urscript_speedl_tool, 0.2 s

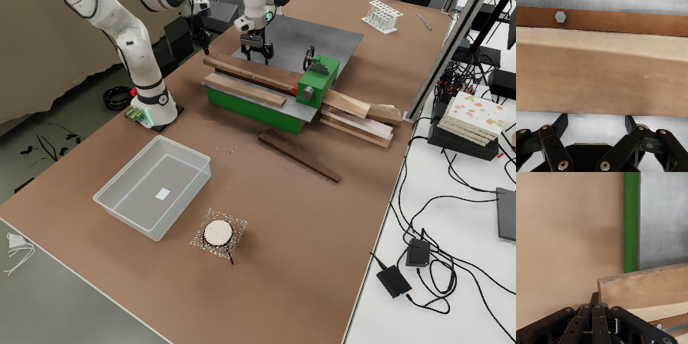R -254 734 1266, 24 96 -14, 84 -28 -47, 0. L -9 754 1198, 4 100 0, -92 3 40, 87. Camera 868, -1 80 60, 100 1 0

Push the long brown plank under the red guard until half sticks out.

speedl(in_tool([0.001, 0.068, 0.025, 0.00, 0.01, -0.02]), a=5) # right
rq_move(254) # right
speedl(in_tool([0.003, -0.046, -0.003, 0.00, 0.00, 0.00]), a=5) # left
rq_move(0) # left
